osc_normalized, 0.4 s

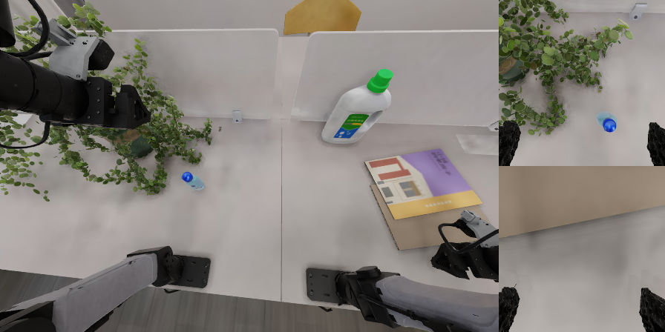R 72 -481 38, -13 3 -99, -4 -100 -3, 90. L 276 271 303, 48 -2 -88, -2 -100 1, 94. Camera 65 -3 549, 43 8 -90, 8 -100 -5

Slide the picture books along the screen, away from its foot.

[-0.002, -0.003, -0.087, -0.007, 0.004, -0.007, -0.92, 0.000, 0.000, 0.000, 0.000, 0.000, 0.000, -1.00]
